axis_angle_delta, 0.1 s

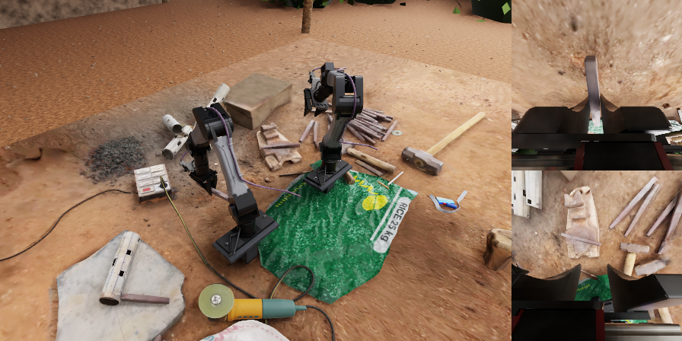R 227 -393 267, 61 -13 -78, -44 -88 -20, 54. L 328 141 47, -3 -1 -100, 11 -99 1, 18. Camera -538 734 966, 56 -56 -61, -71 -71 0

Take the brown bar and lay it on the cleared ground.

right position: -5.7 -5.0 -4.5; rotation: -0.69 0.52 -0.51 9.1; gripper: 5.5
left position: 0.0 0.3 -0.8; rotation: 0.29 -0.02 0.96 1.6; gripper: 0.0
